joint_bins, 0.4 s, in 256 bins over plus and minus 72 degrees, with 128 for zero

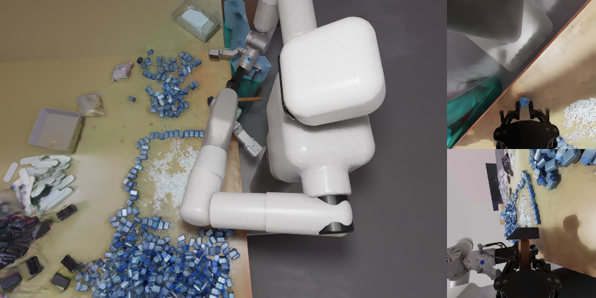R joints -5 93 -74 -111 127 -2 57, 197 -245 98, 58 78 -24, -14 -19 -97, 24. L joints -80 -7 108 -94 20 -30 -72, 199 -111 34, -3 0 -100, 73 69 -2, 19. Camera 239 270 1080, -2 -31 -95, -100 8 0

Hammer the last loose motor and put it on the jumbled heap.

128 128 128 128 128 128 128 30 124 131 131 139 94 152 127 21
